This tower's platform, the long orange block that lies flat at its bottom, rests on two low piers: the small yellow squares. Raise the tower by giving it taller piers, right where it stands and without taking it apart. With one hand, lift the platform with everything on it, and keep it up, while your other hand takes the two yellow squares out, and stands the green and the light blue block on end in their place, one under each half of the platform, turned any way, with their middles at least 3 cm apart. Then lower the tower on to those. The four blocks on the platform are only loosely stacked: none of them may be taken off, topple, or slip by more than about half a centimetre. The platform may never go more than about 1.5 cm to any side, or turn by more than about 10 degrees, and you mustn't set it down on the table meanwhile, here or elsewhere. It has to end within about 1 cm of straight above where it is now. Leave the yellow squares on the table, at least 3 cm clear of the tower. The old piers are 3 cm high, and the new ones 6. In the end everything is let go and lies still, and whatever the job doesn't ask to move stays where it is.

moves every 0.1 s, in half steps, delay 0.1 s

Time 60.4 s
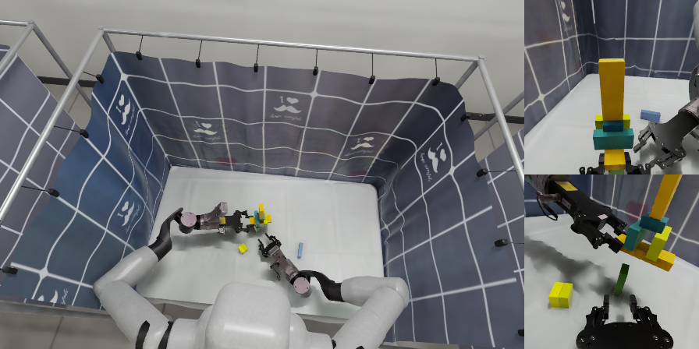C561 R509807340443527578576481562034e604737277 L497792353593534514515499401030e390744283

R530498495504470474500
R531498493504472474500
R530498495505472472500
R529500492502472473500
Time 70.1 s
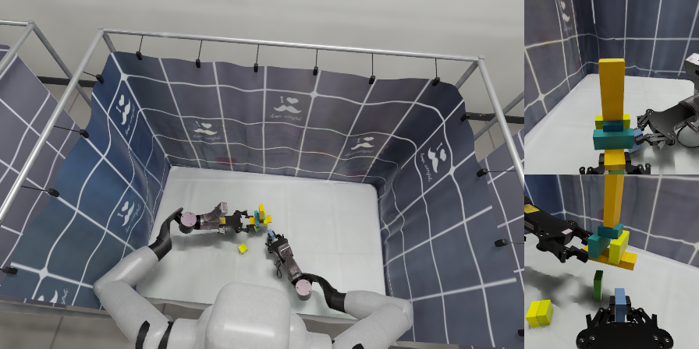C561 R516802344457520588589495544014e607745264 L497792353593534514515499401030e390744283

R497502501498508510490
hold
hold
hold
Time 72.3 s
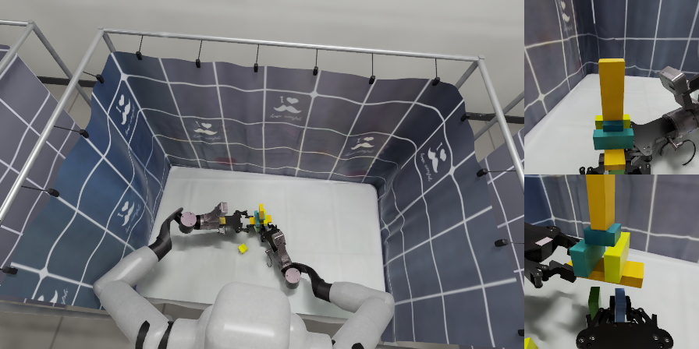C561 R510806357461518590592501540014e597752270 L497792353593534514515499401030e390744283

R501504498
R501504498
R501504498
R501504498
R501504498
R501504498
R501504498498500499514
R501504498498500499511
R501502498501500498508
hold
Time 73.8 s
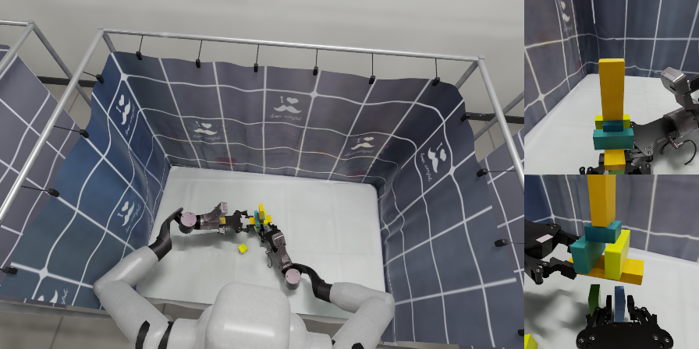C561 R511807355461518590592500540023e599752269 L497792353593534514515499401030e390744283

R524492441
R520496452
R519494454 L500504500
R522488451 L500506500
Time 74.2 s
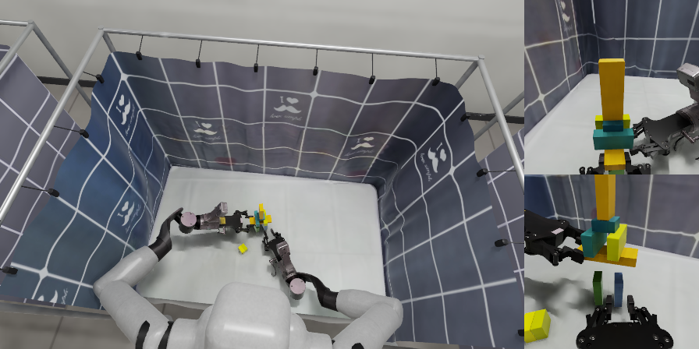C561 R514806346461518590592500540023e603750265 L497792353593534514515499401030e390744283

R523492449 L502508501
R512494470 L503506499
R508496482 L503518499
R506494485e509498482 L503528499
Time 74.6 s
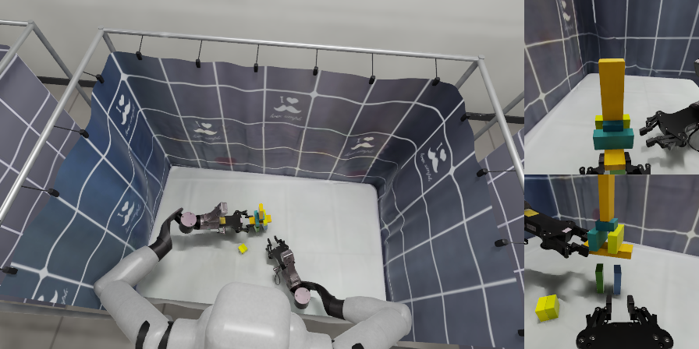C561 R518804339461518590592500540023e607748261 L496793354593534514515500401030e391745283

R505496487e507500483 L502524496
R503496497 L502518496
L503518499
L503520497
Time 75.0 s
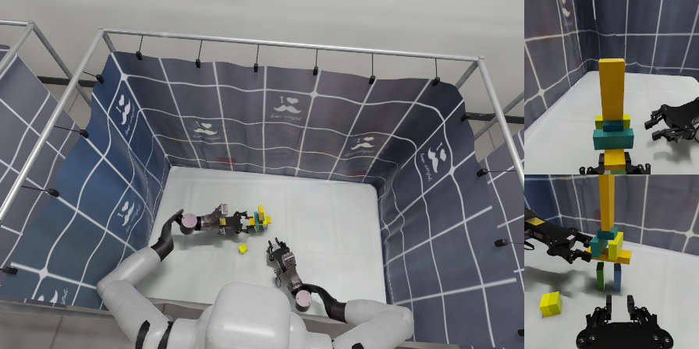C561 R519804337461519590592500540023e608747259 L496797354593534514515500401030e392746284

L503518497
L502512496
L502512496
L502514496
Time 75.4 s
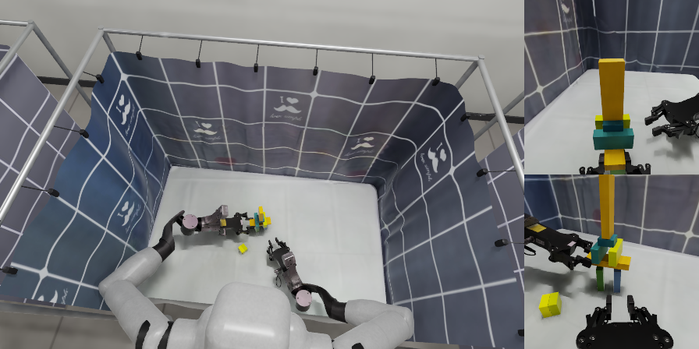C561 R519803337461519590592500540023e608747259 L496800354593534514515500401030e393747284

L503512497
L503508497
L503504497
L502504496
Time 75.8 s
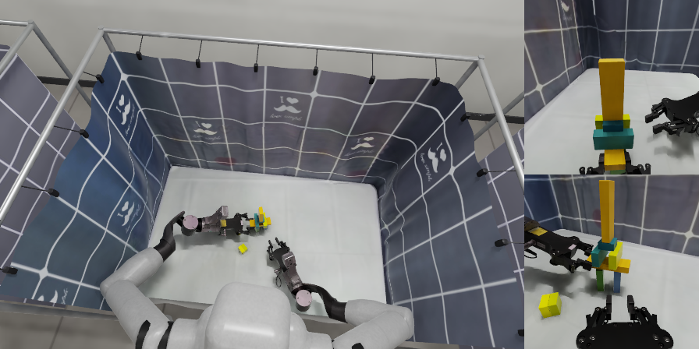C561 R519803337461519590592500540023e608747259 L496801354593534514515500401030e394748284

L502504496
L501504498
L501504498
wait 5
L499502497499500502523
L499502497499500502523
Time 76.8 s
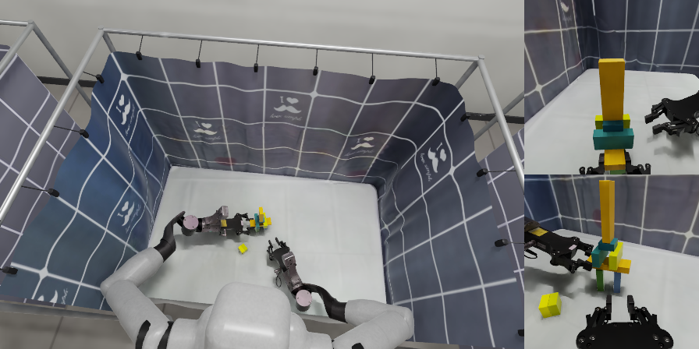C561 R519803337461518590592500540023e608747259 L497802354593534514515499401031e394748284

L500500500500500500520
L500494504501500498505
L500496504
L501494503
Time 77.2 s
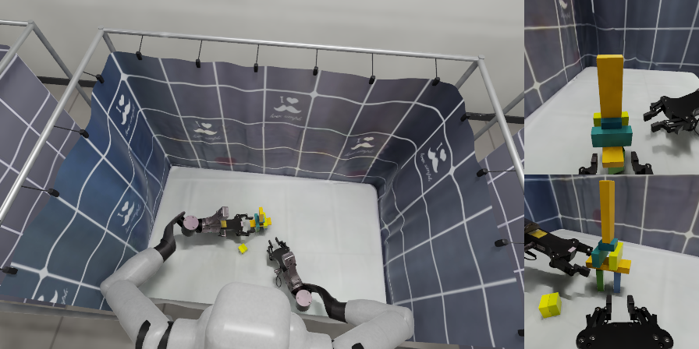C561 R519803337461518590592500540023e608747259 L497803353593535513514499401052e394748284

L501494503
L491496501
L481498499
L457494495
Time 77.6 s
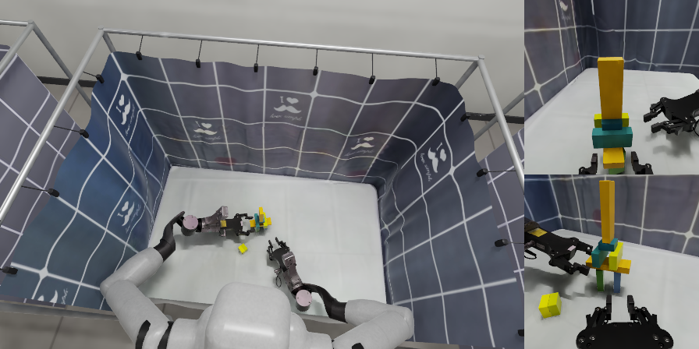C561 R519803337461518590592500540023e608747259 L496802353593534513514499401052e393748284

L444488490
L455492494
L454480492
L442462489
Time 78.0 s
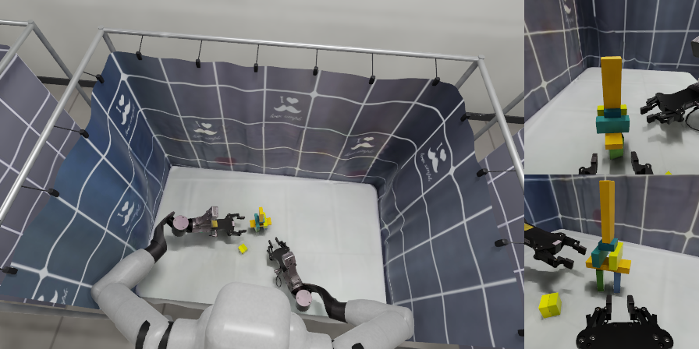C561 R519803337461518590592500540023e608747259 L487799352593534513514499401052e388744281

L447466493
L466478494
L485492494
L494498498
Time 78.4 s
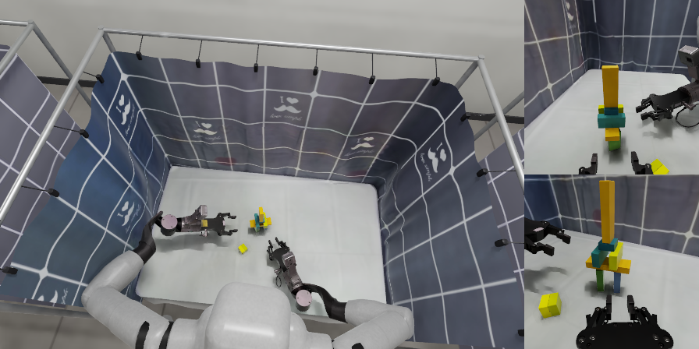C561 R519803337461518590592500540023e608747259 L479793351593534513514499401052e383739278

hold
hold
hold
hold
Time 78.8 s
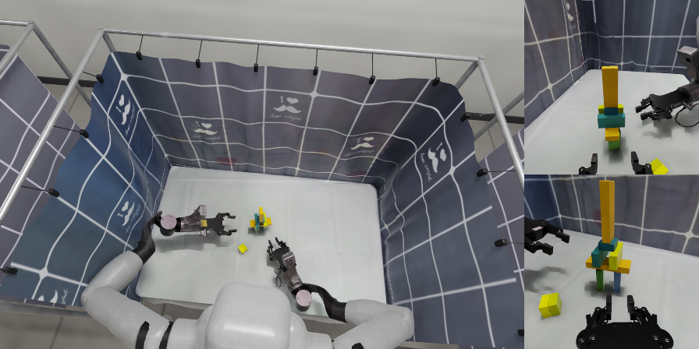C561 R519803337461518590592500540023e608747259 L478793351593534513514499401052e383739277

hold
hold
hold
hold
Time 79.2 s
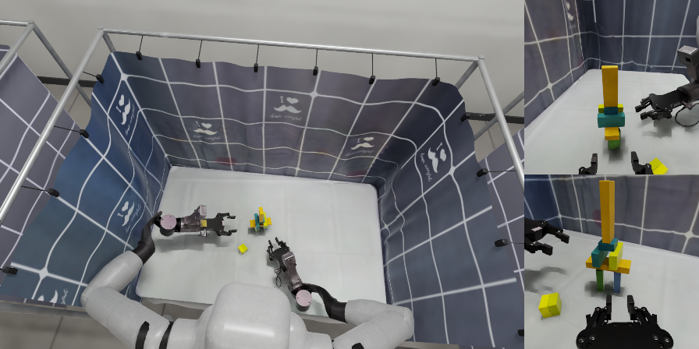C561 R519803337461518590592500540023e608747259 L478793351593534513514499401052e383739277

hold
hold
hold
hold
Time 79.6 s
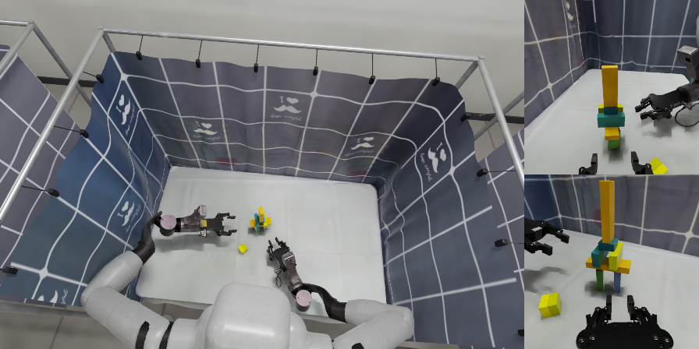C561 R519803337461518590592500540023e608747259 L478793351593534513514499401052e383739277

done
